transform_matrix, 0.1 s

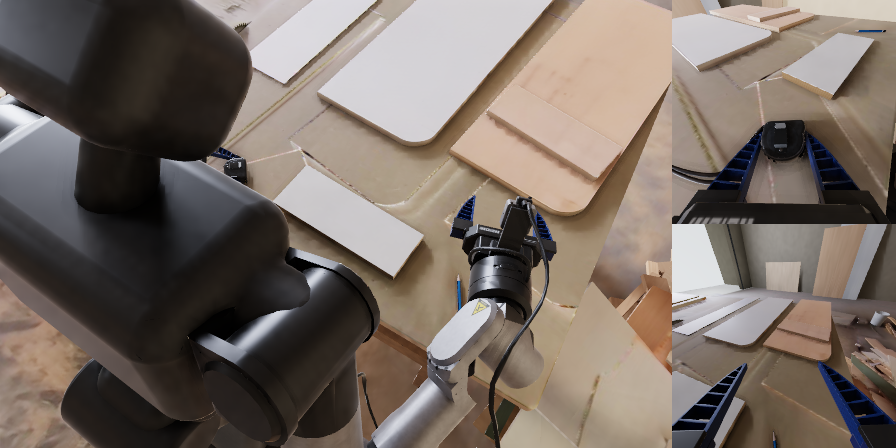R 437 -319 231, 92 26 -28, 27 -96 0, 102. L 357 268 17, 52 -69 -50, -80 -61 1, 60. Camera -102 -323 959, 42 28 -86, 54 -84 -1
right matrix: 0.267 0.274 0.924 0.437 0.081 -0.962 0.262 -0.319 0.960 0.005 -0.279 0.231; gripper: 0.102
left matrix: 0.309 -0.796 0.520 0.357 -0.392 -0.605 -0.693 0.268 0.867 0.011 -0.499 0.017; gripper: 0.060

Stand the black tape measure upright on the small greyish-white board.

left matrix: 0.309 -0.796 0.520 0.357 -0.392 -0.605 -0.693 0.268 0.866 0.010 -0.499 0.019; gripper: 0.019
